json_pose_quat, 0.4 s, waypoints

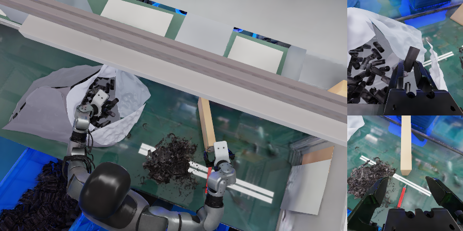R 323 -258 185, 54 32 -78, 49 -87 -1, 81. L 360 265 130, 66 -26 -70, -34 -94 3, 18. Camera 113 -166 1181, 28 13 -95, 39 -92 -1
{"right": {"position": [0.323, -0.258, 0.185], "rotation": [0.089, -0.913, -0.238, -0.320], "gripper": 0.081}, "left": {"position": [0.360, 0.265, 0.130], "rotation": [0.080, 0.910, -0.155, 0.377], "gripper": 0.018}}

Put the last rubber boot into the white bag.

{"right": {"rotation": [0.089, -0.914, -0.239, -0.317], "gripper": 0.082}, "left": {"position": [0.341, 0.306, 0.074], "rotation": [0.025, 0.951, -0.065, 0.301], "gripper": 0.004}}
